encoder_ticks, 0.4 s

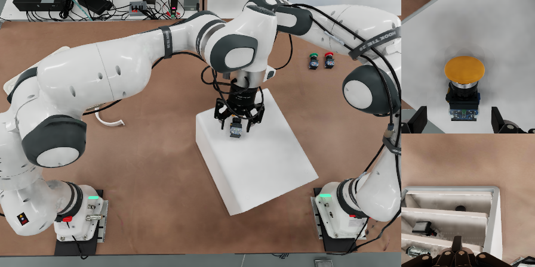R joints 29 33 -2 -89 26 86 5, 414 -167 178, -68 12 -73, 15 -94 -30, 0. L joints -56 29 -12 -73 -15 87 -58, 190 -82 322, -43 7 -90, -13 -99 -2, 78. Camera -95 27 1024, 36 0 -93, -1 -100 -1
2383,2422,2025,1039,2346,3022,2110,0,1408,2378,1912,1217,1873,3032,1383,78

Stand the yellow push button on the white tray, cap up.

2383,2422,2025,1039,2346,3022,2110,0,1406,2388,1914,1215,1884,3052,1400,78
